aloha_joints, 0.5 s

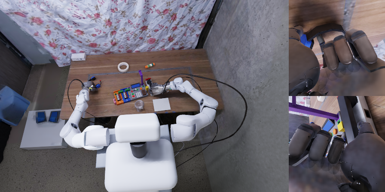R joints -11 -58 -71 -86 -121 12 -49, 549 -119 56, 72 33 -62, 29 -94 -16, 34, tips -47 -133 237, -46 -177 241, -20 -140 138, -1 -142 133, 16 -149 128. L joints 46 54 25 -82 27 14 -8, 611 424 13, 8 -11 -99, 80 59 0, 32, tips -86 141 213, -85 186 218, -43 152 124, -25 150 119, -8 162 112. Camera -192 -21 1305, 47 -1 -88, -6 -100 -1
[0.810, 0.941, 0.439, -1.436, 0.469, 0.249, -0.139, 0.34, -0.086, 0.141, 0.213, -0.085, 0.186, 0.218, -0.043, 0.152, 0.124, -0.025, 0.150, 0.119, -0.008, 0.162, 0.112, -0.190, -1.015, -1.245, -1.496, -2.120, 0.208, -0.852, 0.37, -0.047, -0.133, 0.237, -0.046, -0.177, 0.241, -0.020, -0.140, 0.138, -0.001, -0.142, 0.133, 0.016, -0.149, 0.128]

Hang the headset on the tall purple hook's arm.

[0.818, 0.954, 0.426, -1.468, 0.465, 0.265, -0.156, 0.00, -0.077, 0.154, 0.209, -0.078, 0.171, 0.213, -0.043, 0.152, 0.124, -0.025, 0.150, 0.119, -0.008, 0.162, 0.111, -0.180, -1.046, -1.237, -1.546, -2.103, 0.234, -0.843, 0.39, -0.047, -0.133, 0.237, -0.046, -0.176, 0.240, -0.020, -0.140, 0.138, -0.001, -0.142, 0.133, 0.016, -0.149, 0.128]
